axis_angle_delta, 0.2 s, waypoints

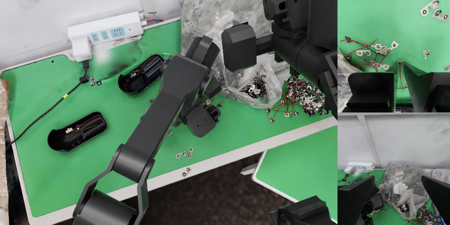R 355 -230 296, 78 -1 -62, -1 -100 0, 86. L 313 -83 20, 0 0 -100, -35 94 0, 7. Camera 141 2 767, 23 -8 -97, -32 -95 0

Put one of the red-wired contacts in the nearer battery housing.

right position: 0.0 0.0 0.0
left position: 0.4 2.2 2.1; rotation: -0.05 0.00 1.00 10.4; gripper: 0.2
